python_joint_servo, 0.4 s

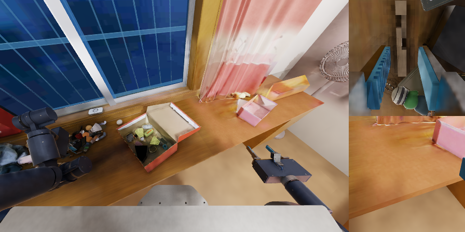R joints 46 -91 73 133 -36 -25 -156, 379 -427 192, 93 1 -38, 2 -100 3, 91. L joints -116 -87 63 -92 10 116 -85, 426 621 37, 0 0 -100, 90 43 0, 24. Torso joints 567. Base. Camera 152 -3 716, 64 -1 -77, 0 -100 1
right.servo_j([0.811, -1.590, 1.279, 2.322, -0.632, -0.441, -2.715])
right.gripper.move(0.091)
left.servo_j([-2.023, -1.526, 1.093, -1.611, 0.183, 2.032, -1.482])
left.gripper.move(0.024)
torso.move(0.567)
base.move(0.000, 0.000, 0.000)

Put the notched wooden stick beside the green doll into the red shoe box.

left.servo_j([-2.017, -1.529, 1.092, -1.606, 0.183, 2.021, -1.483])
left.gripper.move(0.023)
base.move(0.000, 0.000, 0.001)
